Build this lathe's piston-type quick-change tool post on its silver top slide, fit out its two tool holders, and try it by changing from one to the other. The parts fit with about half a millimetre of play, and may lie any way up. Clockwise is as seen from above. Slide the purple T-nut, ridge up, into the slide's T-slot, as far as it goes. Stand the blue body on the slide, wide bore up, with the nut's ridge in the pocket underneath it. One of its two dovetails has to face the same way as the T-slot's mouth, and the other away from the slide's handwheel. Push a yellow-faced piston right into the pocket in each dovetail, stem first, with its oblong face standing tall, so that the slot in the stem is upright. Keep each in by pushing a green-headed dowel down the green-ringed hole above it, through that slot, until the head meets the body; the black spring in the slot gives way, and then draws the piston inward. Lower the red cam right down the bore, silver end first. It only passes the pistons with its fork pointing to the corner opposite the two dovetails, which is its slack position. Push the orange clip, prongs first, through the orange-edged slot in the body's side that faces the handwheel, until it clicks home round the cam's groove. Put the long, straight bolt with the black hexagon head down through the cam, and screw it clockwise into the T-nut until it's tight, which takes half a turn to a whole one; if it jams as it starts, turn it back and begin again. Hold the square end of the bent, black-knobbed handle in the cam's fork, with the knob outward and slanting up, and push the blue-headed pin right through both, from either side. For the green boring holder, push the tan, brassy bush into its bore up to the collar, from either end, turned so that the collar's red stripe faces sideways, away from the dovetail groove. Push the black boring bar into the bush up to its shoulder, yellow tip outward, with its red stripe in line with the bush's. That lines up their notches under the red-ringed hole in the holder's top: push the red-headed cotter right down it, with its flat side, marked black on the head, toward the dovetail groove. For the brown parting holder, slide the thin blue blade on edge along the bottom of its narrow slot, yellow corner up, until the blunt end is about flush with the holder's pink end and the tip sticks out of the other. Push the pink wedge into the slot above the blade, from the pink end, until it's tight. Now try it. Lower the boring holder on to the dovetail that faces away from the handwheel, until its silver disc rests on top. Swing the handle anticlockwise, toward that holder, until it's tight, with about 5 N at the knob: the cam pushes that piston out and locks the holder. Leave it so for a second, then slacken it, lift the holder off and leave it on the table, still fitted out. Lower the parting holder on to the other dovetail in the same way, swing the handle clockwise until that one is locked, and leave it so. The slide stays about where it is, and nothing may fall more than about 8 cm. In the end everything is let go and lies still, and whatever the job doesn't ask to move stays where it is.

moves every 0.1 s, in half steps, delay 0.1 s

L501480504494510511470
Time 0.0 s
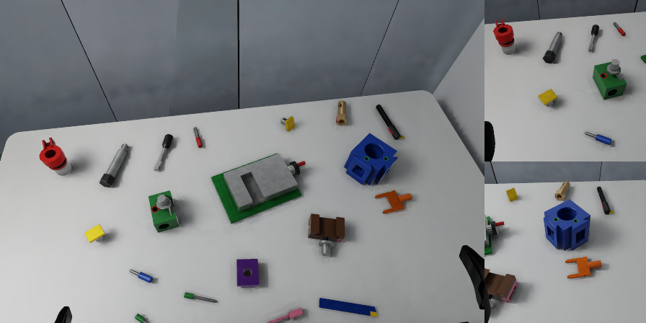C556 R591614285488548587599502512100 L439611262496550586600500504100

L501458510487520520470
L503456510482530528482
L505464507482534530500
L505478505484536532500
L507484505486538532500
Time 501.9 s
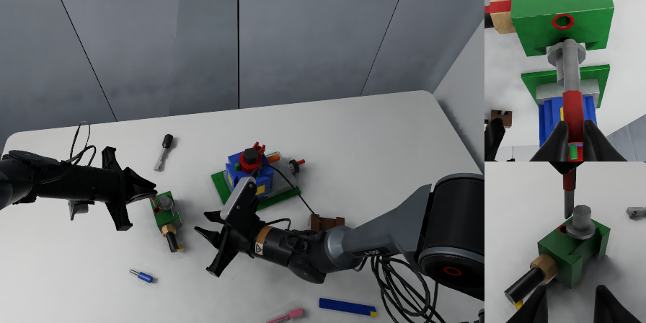C556 R483658312420542542546499589028 L460649326563572529464493593012

L496520497496494497490
L497520496496496499490
L497518496494496499490
L497518494494496499490
L497518494494496499490
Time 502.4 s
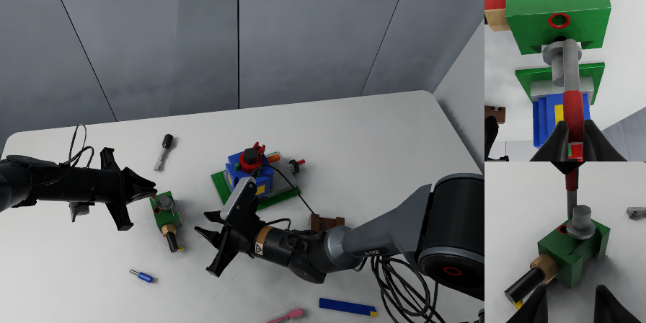C556 R483658312420542542546499589028 L459649326563571531462493592012

L497516496
L498510498
hold
hold
hold
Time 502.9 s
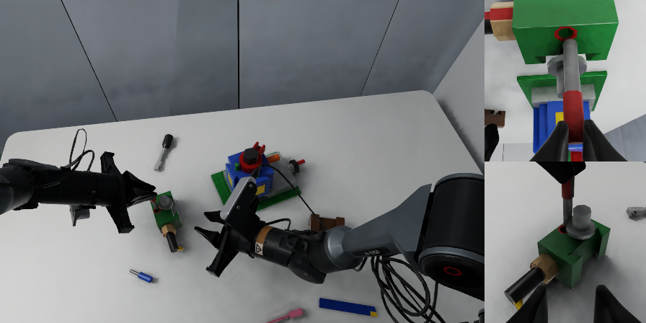C556 R483658312420542542546499589028 L459651326563572530461495592012

hold
L500502498
L498504498
L499504496
L499504496
L500504498
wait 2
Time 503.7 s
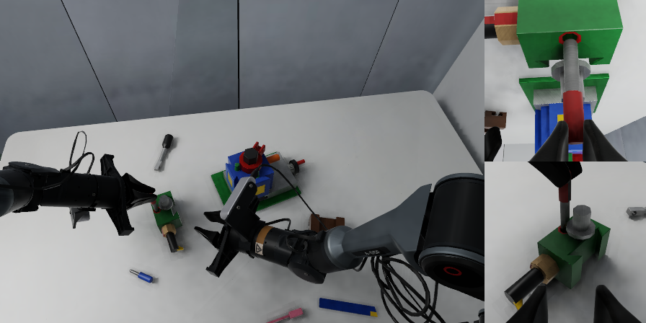C556 R483658312420542542546499589028 L459652325563572530461496592012

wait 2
L500502500
L500504500
L500506500
L500506500
L500506500
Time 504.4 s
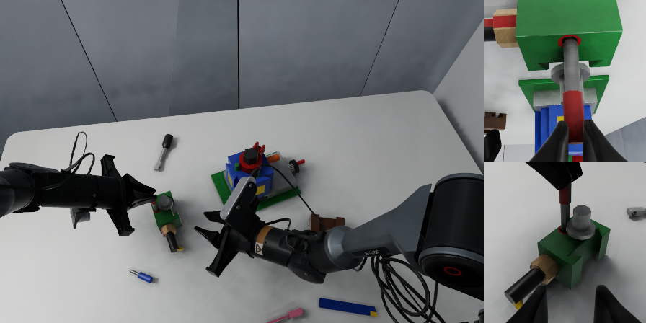C556 R483658312420542542546499589028 L459653325563572530461496592011

L500506500
L500506500
L500508500
L500506500
hold
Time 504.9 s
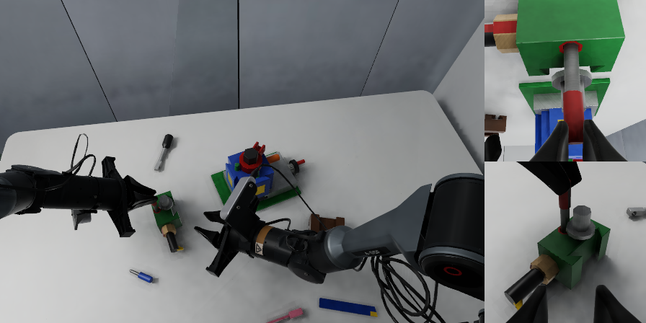C556 R483658312420542542546499589028 L459654325563572530461496592011

hold
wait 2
L500504500500500500509
L500508500
L500520500
L500528502
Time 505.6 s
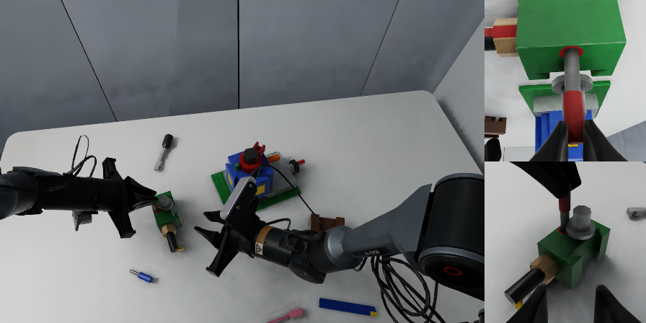C556 R483658312420542542546499589028 L459655325563572530461496592012

L500522500
L500520500
L498522500
L498528498
L499528496
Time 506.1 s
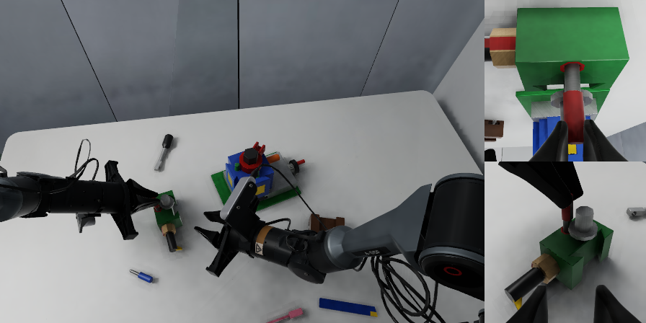C556 R483658312420542542546499589028 L459658325564570531460495592012

L497526496
L497524496
L497524494
L499522494
L497524494497502506500
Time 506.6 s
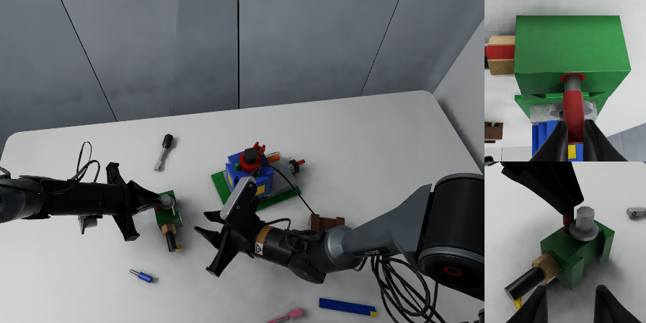C556 R483658312420542542546499589028 L459660326564570532460495592012

L495524491495502505500
L493526489495502507500
L493528489495502507500
L493528489495502507500
L493528489495502507500
L493528489495502507500
L493528489495502507500
L493526489495502507500
L493526489495502507500
L493524489495502507500
L493524491495502507500
L493524491495502507500
L493524491495502507500
L493524491495502505500
L493524491495502505500
L493524491495502507500
L493524489495502507500
L495516491497502506490
L495508491497502506490
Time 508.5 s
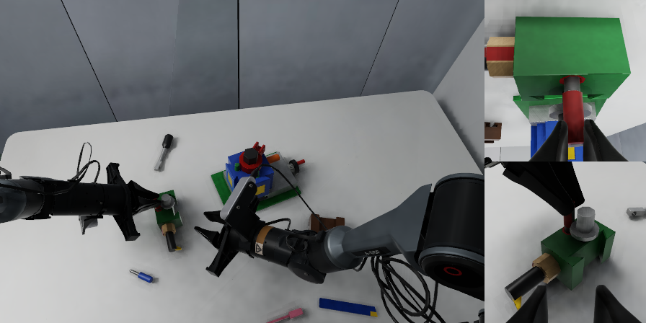C556 R483658312420542542546499589028 L459660326564570532460495591012

L497502492497502506490
L499496494
L499496494
L501496494
L503492496
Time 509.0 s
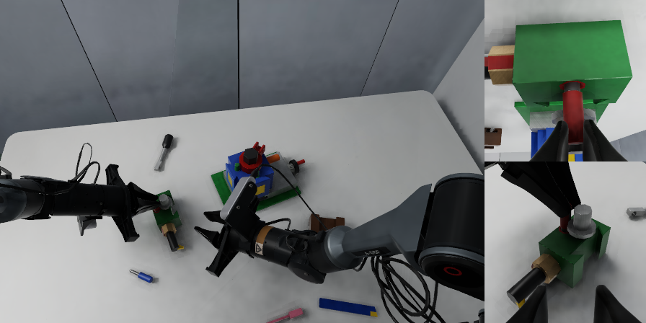C556 R483658312420542542546499589028 L458661325563572531459496591012

L502492498
L504490497
L504490497
L504490499
L502492500
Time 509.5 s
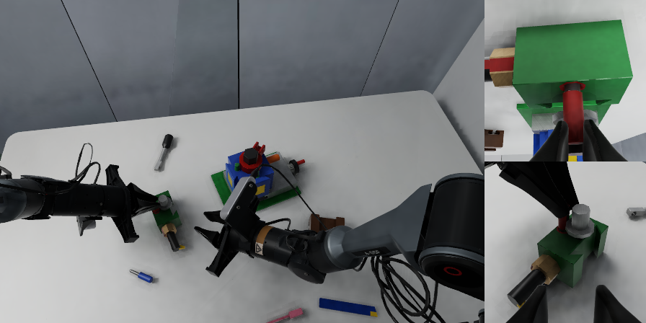C556 R483658312420542542546499589028 L458661325562572530460496592012

L502494502
L502494502
L502494502
L502494502
L502496502
L502496502
L502496502
L502496502
L502496502
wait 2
L499500504499492492509
L497502506496484485500
